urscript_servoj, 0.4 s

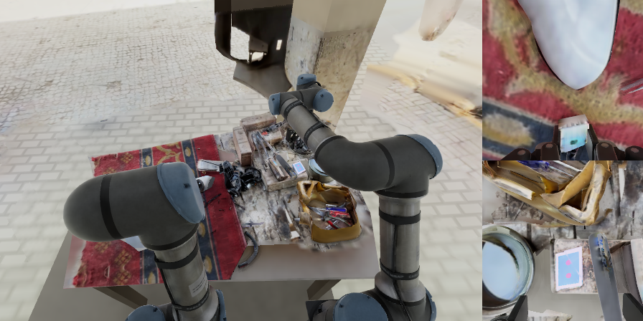R joints -79 -127 -65 -93 89 -183, 680 -284 198, -26 -6 -96, -23 97 0, 88. L joints -79 -110 -131 -29 90 -113, 452 227 18, 0 0 -100, 84 55 0, 27. Camera -73 33 1000, 65 -3 -76, -5 -100 0
servoj([-1.3814, -2.2225, -1.1311, -1.6226, 1.5573, -3.1871]) # right
rq_move(0) # right
servoj([-1.3756, -1.9122, -2.2893, -0.5119, 1.5693, -1.9641]) # left
rq_move(177) # left

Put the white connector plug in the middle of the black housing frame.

servoj([-1.3756, -1.8102, -2.2665, -0.6354, 1.5693, -1.9641]) # left
rq_move(254) # left
